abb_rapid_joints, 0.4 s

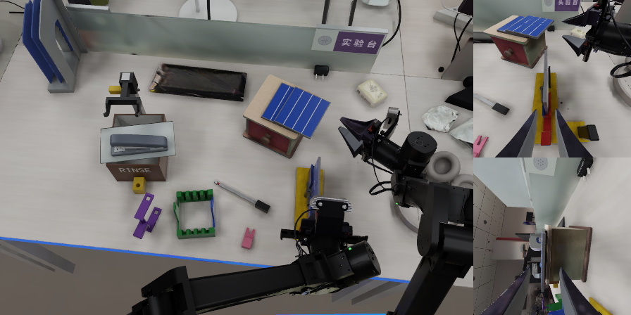R joints -12 118 57 52 -57 79, 499 -263 117, 70 70 -11, -5 -11 -99, 39. L joints -74 132 110 -35 -54 -52, 274 -181 121, 85 -11 -51, -12 -99 1, 25. Camera 1 0 953, 44 0 -90, -1 -100 -1
T_ROB_R: MoveAbsJ [-12.1,118.2,57.2,51.5,-56.9,78.8], vmax, fine, tool0;
T_ROB_R: g_MoveTo 39.5;
T_ROB_L: MoveAbsJ [-74.1,131.6,109.6,-34.7,-53.6,-51.8], vmax, fine, tool0;
T_ROB_L: g_MoveTo 24.6;

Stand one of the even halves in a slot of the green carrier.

T_ROB_R: MoveAbsJ [-7.4,126.9,63.9,64.5,-51.6,90.7], vmax, fine, tool0;
T_ROB_R: g_MoveTo 40.2;
T_ROB_L: MoveAbsJ [-74.2,131.7,110.0,-35.5,-54.8,-51.9], vmax, fine, tool0;
T_ROB_L: g_MoveTo 23.5;
